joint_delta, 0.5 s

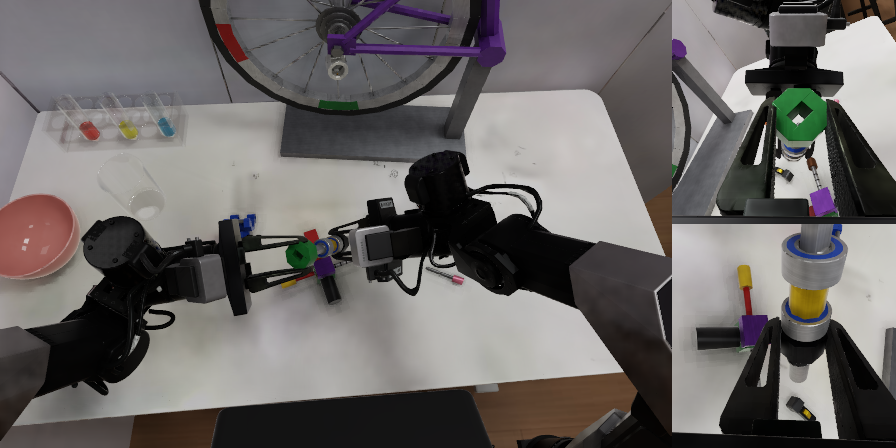R joints 32 106 -61 -5 35 -61, 311 -24 141, 18 82 -54, 90 9 44, 26. L joints -30 99 -35 -63 -53 31, 263 31 231, 11 -99 -2, -89 -9 -45, 32. Camera 87 -3 696, 42 -3 -91, -7 -100 0

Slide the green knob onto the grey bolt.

R500500500500500500474 L500516502481495495468
